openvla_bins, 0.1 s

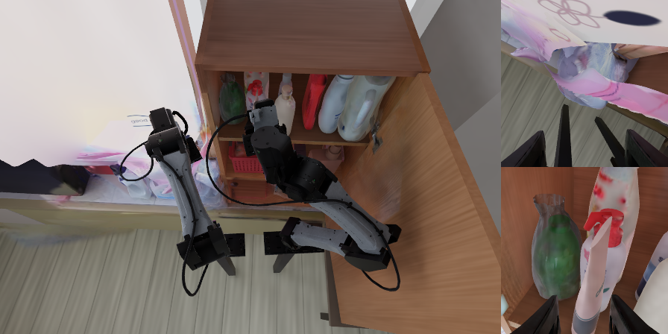R 16 -121 681, -23 -73 64, 97 -26 5, 34. L -203 -26 835, -6 10 99, 89 -44 10, 55. Camera 972, -1 -46 -89

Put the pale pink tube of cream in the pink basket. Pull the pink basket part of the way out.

128 128 128 127 128 127 88 135 131 131 130 128 122 139
